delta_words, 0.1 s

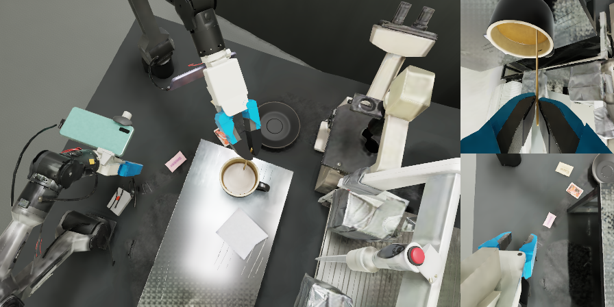R -287 919 246, 13 94 31, 91 1 -41, 51. L 45 705 211, 33 58 -74, 87 12 47, 2. Camera 1014, 0 96 28, 100 0 0

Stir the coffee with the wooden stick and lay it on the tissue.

R right 0 open 1 L right 15 down 3 near 18 tipaway 1 tipleft 1 close 2
